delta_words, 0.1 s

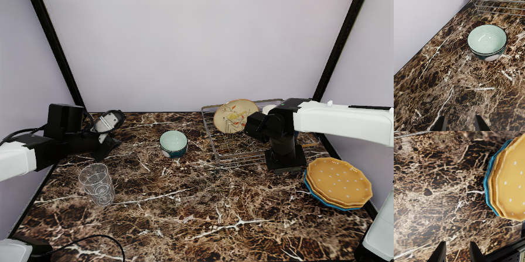R 278 535 432, 37 92 13, 93 -35 -11, 26. L -259 476 510, 36 58 73, 70 35 -63, 31. Camera 667, 0 65 76, 100 0 0

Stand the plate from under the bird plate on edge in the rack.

R right 23 up 3 near 27 tipaway 1 ccw 11 tipright 11 open 1 L right 0 tipaway 0 open 1
